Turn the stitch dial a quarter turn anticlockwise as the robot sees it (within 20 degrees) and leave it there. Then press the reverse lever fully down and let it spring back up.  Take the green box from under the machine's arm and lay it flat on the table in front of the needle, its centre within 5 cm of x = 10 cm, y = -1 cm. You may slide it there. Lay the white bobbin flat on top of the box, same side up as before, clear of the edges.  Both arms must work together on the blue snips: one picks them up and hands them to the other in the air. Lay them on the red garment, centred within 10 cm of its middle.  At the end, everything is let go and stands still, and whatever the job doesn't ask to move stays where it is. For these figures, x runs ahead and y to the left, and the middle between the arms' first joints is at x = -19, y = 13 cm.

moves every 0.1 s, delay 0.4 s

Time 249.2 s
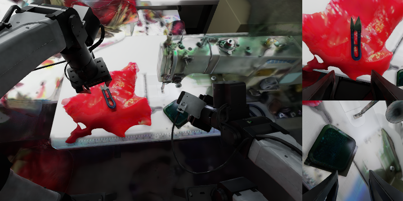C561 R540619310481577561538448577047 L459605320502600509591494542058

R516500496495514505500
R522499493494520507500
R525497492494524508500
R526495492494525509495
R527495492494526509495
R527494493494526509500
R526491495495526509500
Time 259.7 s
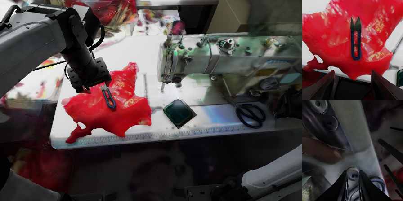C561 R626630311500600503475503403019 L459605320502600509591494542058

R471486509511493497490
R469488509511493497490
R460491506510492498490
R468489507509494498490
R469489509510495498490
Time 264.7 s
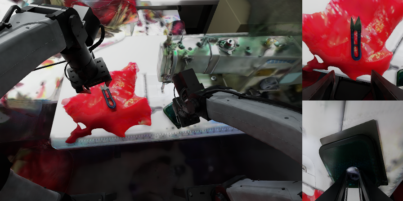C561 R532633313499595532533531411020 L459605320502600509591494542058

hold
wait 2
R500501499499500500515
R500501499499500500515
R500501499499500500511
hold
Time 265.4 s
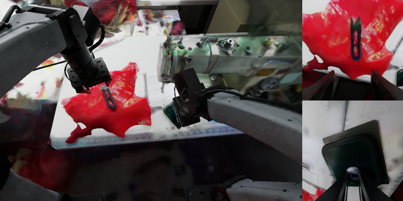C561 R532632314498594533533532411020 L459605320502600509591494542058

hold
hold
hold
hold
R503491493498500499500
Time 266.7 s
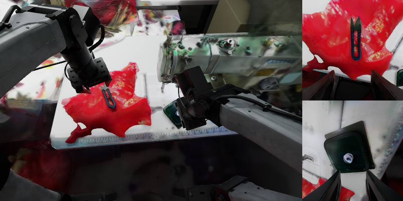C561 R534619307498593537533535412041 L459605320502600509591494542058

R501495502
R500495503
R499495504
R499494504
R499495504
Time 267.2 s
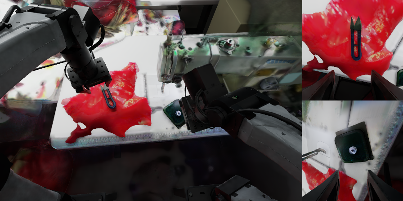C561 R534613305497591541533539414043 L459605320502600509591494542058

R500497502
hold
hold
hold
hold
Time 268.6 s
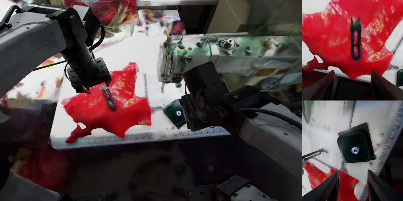C561 R534612306497591542532541415043 L459605320502600509591494542058

done
